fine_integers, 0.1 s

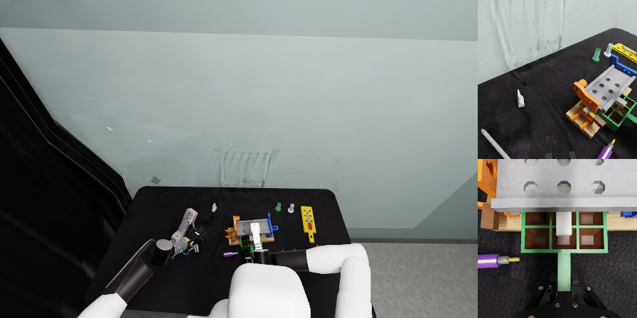R 403 -9 50, 48 9 -87, 16 -99 -1, 16. L 432 234 178, 66 -42 -62, -54 -84 0, 23. Camera -79 65 1197, 70 2 -71, 5 -100 3
40255,-921,4964,-29805,-2324,-7731,1612,43156,23429,17779,25169,-7323,12272,2285

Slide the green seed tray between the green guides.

41034,-847,4992,-29794,-2307,-7753,0,43146,23445,17752,25162,-7324,12277,2315
